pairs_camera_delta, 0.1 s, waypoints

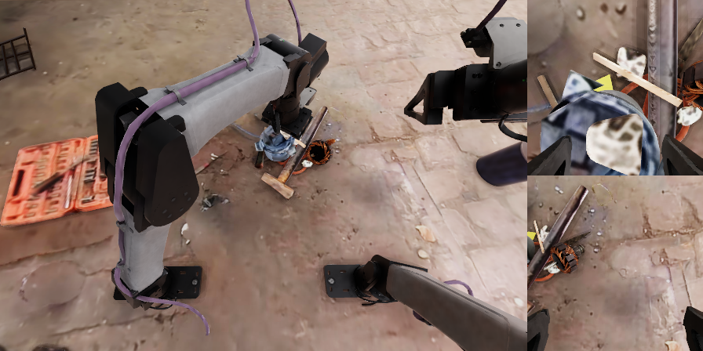R 293 -112 320, 0 -11 99, 100 -3 0, 90. L 65 -130 534, 14 18 97, 84 50 -21, 58. Camera 554, 0 -38 -92

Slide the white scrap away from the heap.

L: position x=-1 y=+3 z=+3 rotation rx=-0.2 ry=-0.3 rz=-0.1 grip=-1
